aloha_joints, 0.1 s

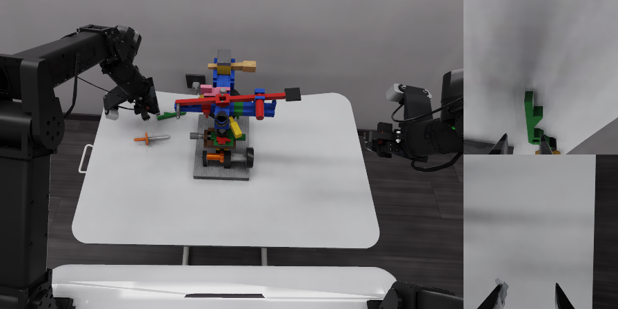R joints -8 76 56 -46 -15 -4, 306 -308 190, 40 20 -89, 1 -98 -22, 34. L joints -7 140 114 -55 15 -116, 492 187 50, 7 -28 -96, 96 29 -1, 24. Camera 0 -1 700, 48 -2 -88, 1 -100 3
[-0.124, 2.444, 1.993, -0.960, 0.256, -2.016, 0.27, -0.144, 1.326, 0.973, -0.802, -0.259, -0.072, 0.39]

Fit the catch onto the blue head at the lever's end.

[-0.122, 2.446, 1.994, -0.962, 0.233, -2.010, 0.26, -0.144, 1.326, 0.972, -0.802, -0.259, -0.072, 0.40]
